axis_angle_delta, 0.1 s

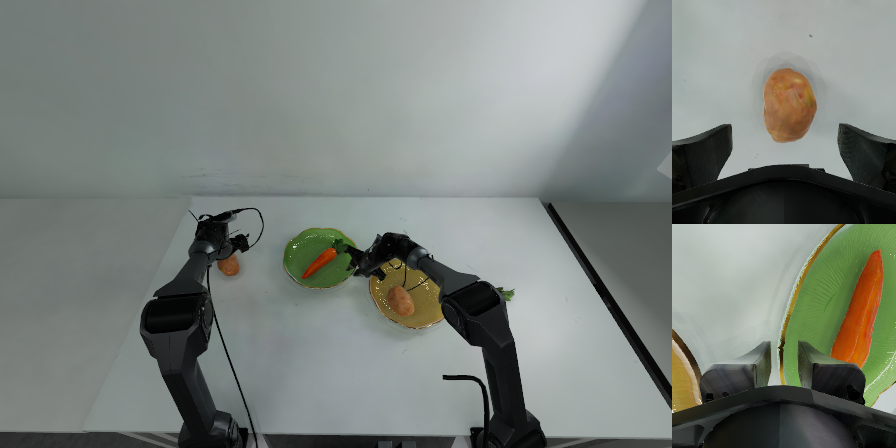R 452 -1 40, 22 46 -86, 39 77 51, 22. L 464 388 100, 36 20 -91, -51 86 -2, 91. Camera -89 42 851, 67 1 -74, 1 -100 -1

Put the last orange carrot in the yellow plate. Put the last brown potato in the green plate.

right position: -0.5 -0.3 0.4; rotation: -0.54 -0.29 0.79 0.9; gripper: 2.4
left position: -0.2 0.4 -0.6; rotation: 0.26 0.96 0.08 0.7; gripper: 9.2
